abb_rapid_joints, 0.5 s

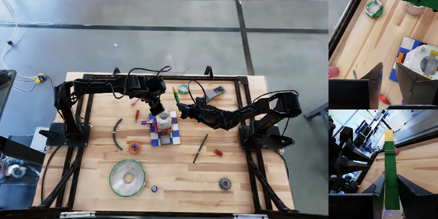R joints -4 89 27 46 30 55, 117 -72 153, 57 78 -25, 44 -55 -71, 16. L joints 16 105 87 -47 -12 -7, 147 46 160, 30 -34 -89, -88 -45 -13, 19. Camera -314 6 1024, 42 0 -91, 1 -100 1
T_ROB_R: MoveAbsJ [-4.0,89.2,27.4,45.9,30.2,55.2], vmax, fine, tool0;
T_ROB_R: g_MoveTo 15.7;
T_ROB_L: MoveAbsJ [16.0,104.7,87.0,-47.3,-11.8,-7.4], vmax, fine, tool0;
T_ROB_L: g_MoveTo 18.8;

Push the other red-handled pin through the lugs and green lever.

T_ROB_R: g_MoveTo 0.0;
T_ROB_L: MoveAbsJ [17.6,105.7,86.7,-51.1,-9.2,14.7], vmax, fine, tool0;
T_ROB_L: g_MoveTo 17.8;
